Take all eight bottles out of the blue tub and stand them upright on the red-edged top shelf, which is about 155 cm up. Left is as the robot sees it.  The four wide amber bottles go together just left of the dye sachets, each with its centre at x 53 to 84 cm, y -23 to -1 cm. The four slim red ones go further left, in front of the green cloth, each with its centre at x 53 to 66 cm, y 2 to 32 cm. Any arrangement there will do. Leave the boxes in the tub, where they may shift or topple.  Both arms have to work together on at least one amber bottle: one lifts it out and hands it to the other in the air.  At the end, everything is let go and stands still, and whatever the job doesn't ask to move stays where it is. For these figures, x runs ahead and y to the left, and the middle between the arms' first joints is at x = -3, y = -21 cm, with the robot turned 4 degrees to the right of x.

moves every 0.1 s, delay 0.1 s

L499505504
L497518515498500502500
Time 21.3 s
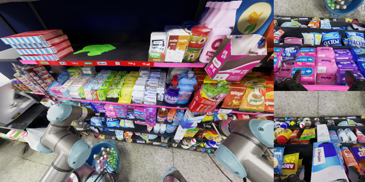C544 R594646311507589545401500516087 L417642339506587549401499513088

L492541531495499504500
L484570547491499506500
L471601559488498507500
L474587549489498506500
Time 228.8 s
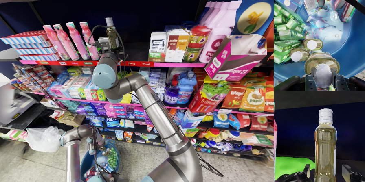C544 R460544391493501600600500507067 L332867339500600499400500502034

R500498493 L500485501
R500498493 L500486501
R500494492500500500520 L500484501
R500490491500500500520 L500482501
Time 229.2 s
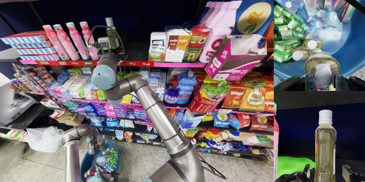C544 R460544389493501600600500507067 L332863339500600500400500502034

R500487490500500500520 L500480501
R500484489500500500520 L500479501
R500482488501500500514 L500479501
R500482488 L500478501
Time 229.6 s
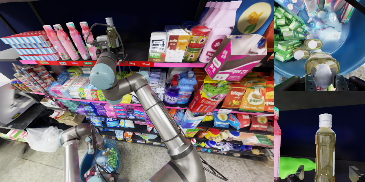C544 R460542387493501600600500507087 L332859339500600500400500502034

R500485491 L500483502
R500489493 L499488502
R500493496 L499493502
R500496497 L500496501
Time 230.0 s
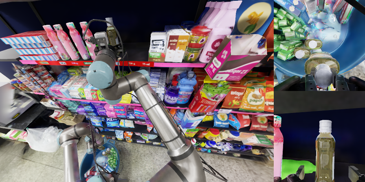C544 R460539385493500600600500507087 L332855339500600500400500502034

R500497498 L500497501
R500497498 L500498501
R500498499 L500498501
R500498499
hold
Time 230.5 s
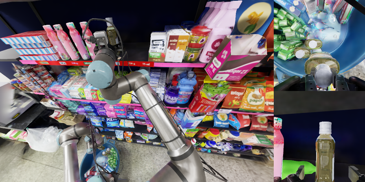C544 R460538385493500600600500507087 L332854339500600500400500502034

hold
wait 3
L499498501
L497489504
L495476509
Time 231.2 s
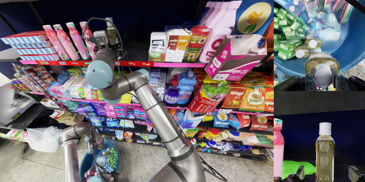C544 R460538385493500600600500507087 L332854340500600500400500502034

L492459514
L489440518
L488422521
L487404522500501500490
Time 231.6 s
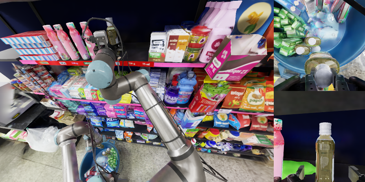C544 R460538385493500600600500507087 L330843344500600500400500502034

L488389520
L490376515
L494365508500502500490
L497394502
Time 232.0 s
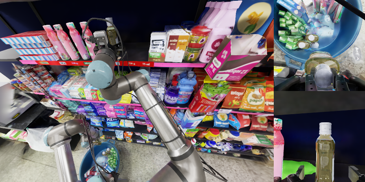C544 R460538385493500600600500507087 L327816349500600500400500503034

L501389495
L505384486
L510373476500502500490
L509398478
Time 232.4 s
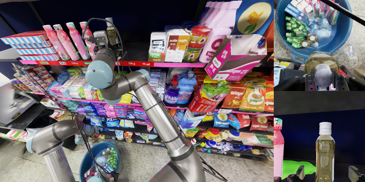C544 R460538385493500600600500507087 L327788348500600500400500504034

L514395469
L519394460
L525388449
L530387438499502500490
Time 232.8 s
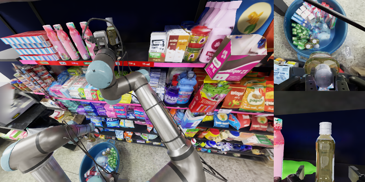C544 R460538385493500600600500507087 L331761340500600500400500505034

L525415449
L528421443
L530428439
L534431433
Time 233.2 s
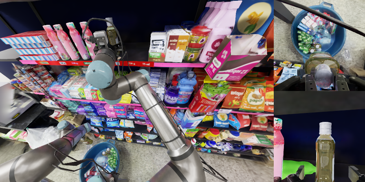C544 R460538385493500600600500507087 L337739327500600500400500506034

L536435428500501500490
L537444428
L535454431500502500490
L532464438
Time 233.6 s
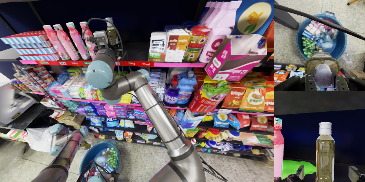C544 R460538385493500600600500507087 L346723311500600500400500507034

L527473446
L522480457
L516487468
L510492479
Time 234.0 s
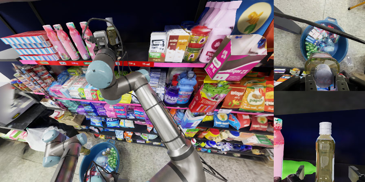C544 R460538385493500600600500507087 L352717298499600500400499508034

L506496488
L503499493
L501500496
L501500498
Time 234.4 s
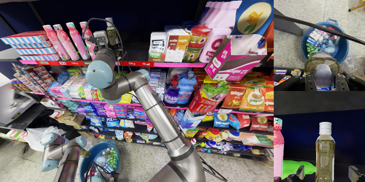C544 R460538385493500600600500507087 L354716296499600500400499508034

hold
hold
hold
hold
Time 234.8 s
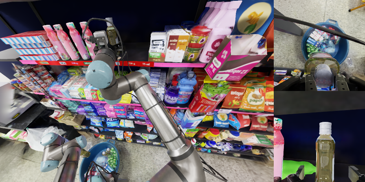C544 R460538385493500600600500507087 L354716295500600500400500508034

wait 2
R487505492500498500500
R455519471500493500500
R415538440499487500500
R422534443500488500500
R403546419500485500500
R428535436500489500500
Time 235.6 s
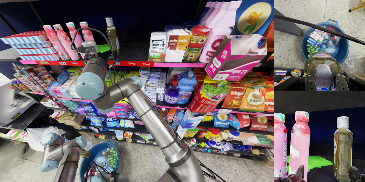C544 R443546374484500599599500516087 L354716295500600500400500508034

R422541423500487500500
R435536429500488500500
R452528445500491500500
R469518462500494500500
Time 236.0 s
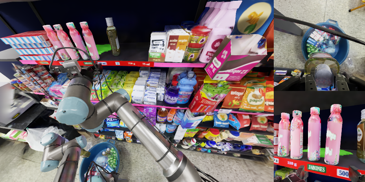C544 R425555357474500596596500526087 L354716295500600500400500508034

R484510478500497500500
R492504489
R497501494
R499500497
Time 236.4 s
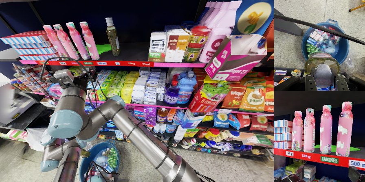C544 R421558352471500596596500529087 L354716295500600500400500508034

hold
hold
hold
hold
